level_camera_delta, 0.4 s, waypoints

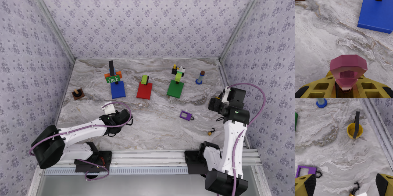R 374 747 389, 19 79 58, 95 0 -32, 71. L -215 872 402, -30 64 71, 91 -4 42, 16. Camera 957, -1 86 50, 100 1 0

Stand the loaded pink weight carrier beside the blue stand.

R500500500500500500501 L514500568508501498484
